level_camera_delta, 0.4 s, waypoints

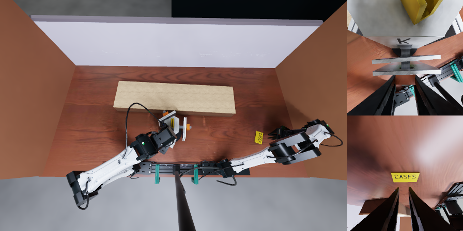R 615 829 162, -34 94 11, -32 0 -95, 20. L -45 723 117, 17 95 28, 85 1 -53, 32. Camera 896, 1 94 34, 100 -1 0

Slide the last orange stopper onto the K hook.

R499500500500500500501 L503503505500500503486
